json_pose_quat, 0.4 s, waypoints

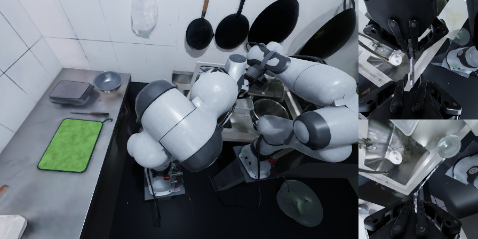R 287 -171 594, -18 38 -91, -91 -42 0, 11. L 252 -107 588, 7 -20 -98, -92 -39 2, 42. Camera -259 311 1274, 53 -16 -83, -17 -98 8
{"right": {"position": [0.287, -0.171, 0.594], "rotation": [0.115, -0.821, 0.528, 0.184], "gripper": 0.011}, "left": {"position": [0.252, -0.107, 0.588], "rotation": [0.065, 0.831, -0.546, 0.082], "gripper": 0.042}}

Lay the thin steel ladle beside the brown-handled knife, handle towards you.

{"right": {"position": [0.287, -0.171, 0.593], "gripper": 0.000}, "left": {"position": [0.257, -0.104, 0.585], "rotation": [0.057, 0.836, -0.538, 0.089], "gripper": 0.002}}
